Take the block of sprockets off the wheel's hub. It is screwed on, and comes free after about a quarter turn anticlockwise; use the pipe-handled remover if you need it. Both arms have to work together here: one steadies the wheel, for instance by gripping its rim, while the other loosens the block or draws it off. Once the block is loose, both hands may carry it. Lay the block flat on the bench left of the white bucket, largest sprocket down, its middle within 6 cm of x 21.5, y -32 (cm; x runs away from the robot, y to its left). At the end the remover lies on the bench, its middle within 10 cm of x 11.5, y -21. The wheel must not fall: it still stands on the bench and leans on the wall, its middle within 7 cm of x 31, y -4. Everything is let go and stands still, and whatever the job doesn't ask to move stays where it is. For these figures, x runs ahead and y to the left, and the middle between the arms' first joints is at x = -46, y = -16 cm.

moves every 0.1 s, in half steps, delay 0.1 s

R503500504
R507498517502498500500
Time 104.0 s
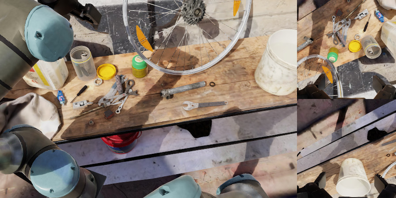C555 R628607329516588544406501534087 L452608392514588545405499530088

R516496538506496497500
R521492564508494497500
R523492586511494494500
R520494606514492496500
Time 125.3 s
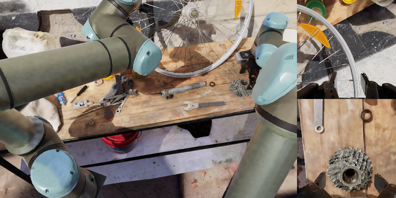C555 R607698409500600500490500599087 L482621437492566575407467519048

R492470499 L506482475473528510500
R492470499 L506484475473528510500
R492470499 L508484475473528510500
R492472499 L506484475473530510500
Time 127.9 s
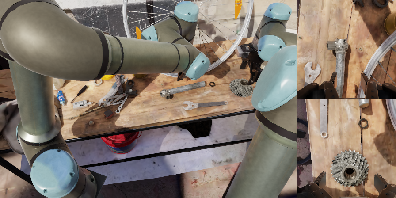C555 R604689408500600500490500599087 L532688407501600503469497595048

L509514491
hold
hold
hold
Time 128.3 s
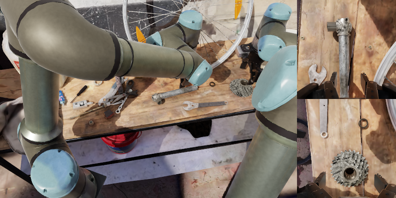C555 R604689408500600500490500599087 L534693404500600500472500596048

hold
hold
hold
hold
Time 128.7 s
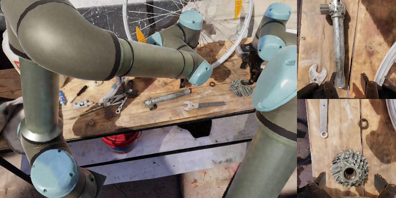C555 R604689408500600500490500599087 L534693404500600500472500596048

hold
L491502495
L482506490
L476508485500498500500
L478506487
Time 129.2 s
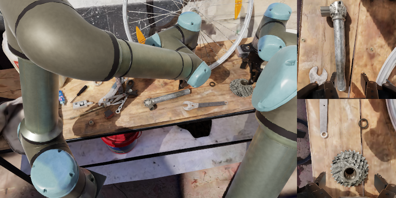C555 R604689408500600500490500599087 L532694403500600500472500596048

L478506487500496500500
L478504487
L476504487
L476504487500498500500
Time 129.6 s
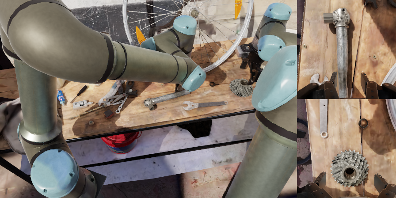C555 R604689408500600500490500599087 L528695400500600500470500595048

L476506487
L478506487500496500500
L478506487
L476506487
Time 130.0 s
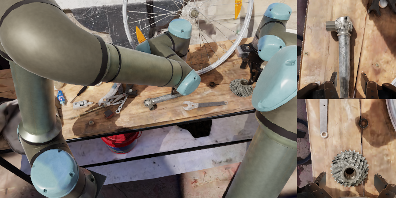C555 R604689408500600500490500599087 L524697398499600499469500595048

L476506487502498498500
L476506487
L478506487500496500500
L476506487
